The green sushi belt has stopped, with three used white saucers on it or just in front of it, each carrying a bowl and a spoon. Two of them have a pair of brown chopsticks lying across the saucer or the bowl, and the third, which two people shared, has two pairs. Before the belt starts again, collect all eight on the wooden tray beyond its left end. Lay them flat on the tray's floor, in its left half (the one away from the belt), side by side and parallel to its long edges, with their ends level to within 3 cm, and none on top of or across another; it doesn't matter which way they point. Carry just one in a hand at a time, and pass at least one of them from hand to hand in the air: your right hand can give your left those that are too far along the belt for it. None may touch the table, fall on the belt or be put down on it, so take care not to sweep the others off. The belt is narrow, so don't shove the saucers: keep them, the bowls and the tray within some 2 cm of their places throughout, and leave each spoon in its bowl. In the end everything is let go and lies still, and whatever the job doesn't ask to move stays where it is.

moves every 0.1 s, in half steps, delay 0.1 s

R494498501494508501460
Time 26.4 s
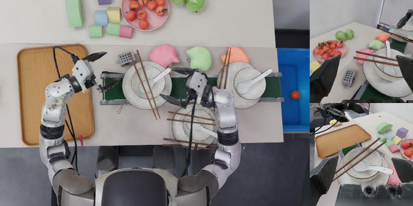C581 R525682284411533531536510593084e571679227 L485679296582519554556495417085e441686229

R488496501488514499460
R478494503478522501460
R473492507474526499463
R469498512471530497476
R470504516469530494491
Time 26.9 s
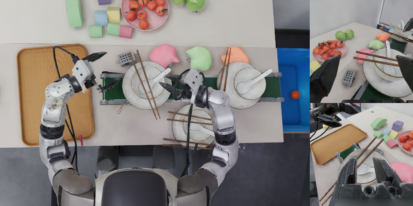C581 R521681286417538540549520585019e569679230 L485679296582519554556495417085e441686229

R468514522468530488500
R471520530468530484500
R474530537467530480500
R477536543467530478500
R473538542469526476500
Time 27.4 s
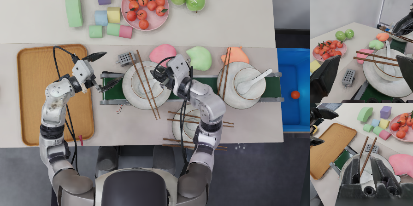C581 R515683294433555550571529564015e556677243 L485679296582519554556495417085e441686229

R468536536469522478500
R479526523478514485500
R484522520480512482500
R485518522483512480500
R482514518484510482500
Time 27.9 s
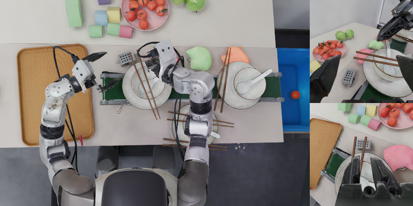C581 R510688302450572548584528547015e548669251 L485679296582519554556495417085e441686229

R490518515483514480500
R492514515485514480500e478456515
R490510513488512481500e482452514
R495506507493506489500
R490508503493504493500
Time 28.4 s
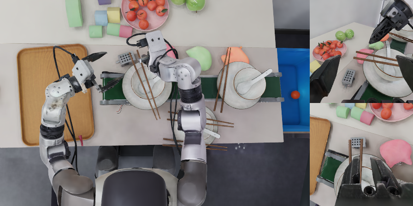C581 R509691306466583543592520534015e541661255 L485679296582519554556495417085e441686229

R488508503495502493500
R489506505497502492500
R493506505499502492500
R495502505
R494496503
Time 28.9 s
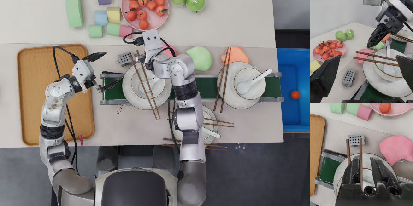C581 R508694306470586541593518531015e539658255 L485679296582519554556495417085e441686229

R494492503
R492490503
R492490503
R492490501
R496494500
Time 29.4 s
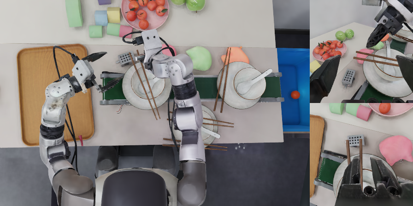C581 R507693307471586541594517531015e538658256 L485679296582519554556495417085e441686229

R498496500
R498496500
hold
hold
hold
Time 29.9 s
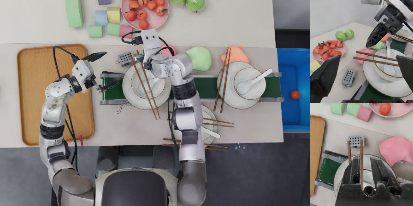C581 R507693307471586542593517531015e538658256 L485679296582519554556495417085e441686229

hold
R498506502
R497512504
R495520507502500502500
R495526509
R497522504
R499520504
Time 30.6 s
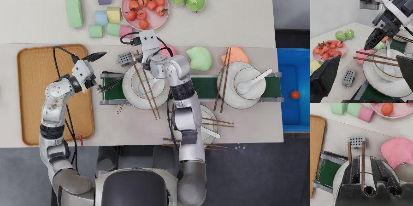C581 R505696308470585543593517533015e538659255 L485679296582519554556495417085e441686229

R500524504
R499524504
R500524504
R500522502
R500524502
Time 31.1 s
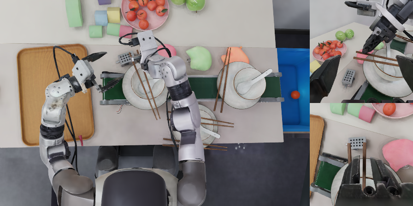C581 R505699308470585543593517533015e537660255 L485679296582519554556495417085e441686229

R500522502
R502516502
R504510501
R504510500500502498485
R504508500500502498485
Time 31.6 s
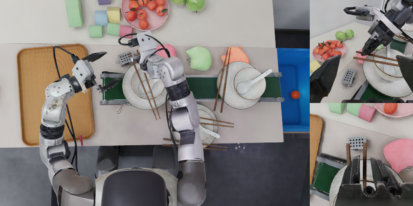C581 R504701309470585543593517533010e537660255 L485679296582519554556495417085e441686229

R502506500500502500495
R502506500500500500495
R502506500500500500495
R504506500
R504504500
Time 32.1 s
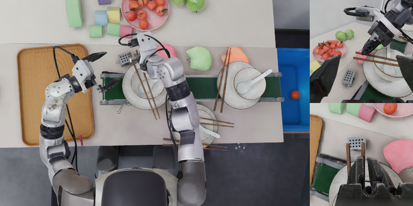C581 R504701309470585543593517533005e537661255 L485679296582519554556495417085e441686229

R502504498
R504504498
hold
hold
hold
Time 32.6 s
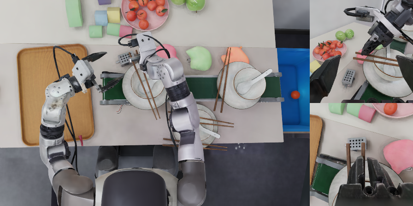C581 R504701309470585544593517533005e537661255 L485679296582519554556495417085e441686229

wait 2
R502480500 L502498500500498498500
R500460502500502502495 L506494497498496496500
R495436509507504509495 L508492497498494496460
R483414522517504520496 L507490495497494494460
R476408531528504527495 L509490493495494495460
